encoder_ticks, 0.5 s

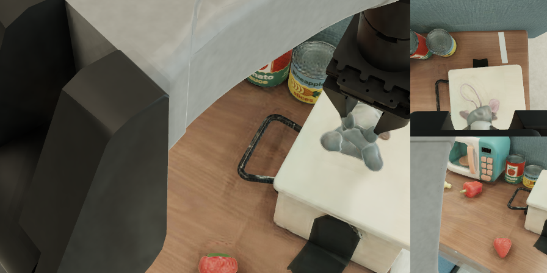R joints -19 106 101 -67 -5 -16, 359 -118 168, 33 -1 -95, -3 -100 0, 22. Camera 17 -151 606, 49 28 -83, 50 -87 0
1835,3255,3199,1288,1988,1862,22

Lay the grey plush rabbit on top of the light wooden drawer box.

1822,3279,3162,1347,1976,1841,11
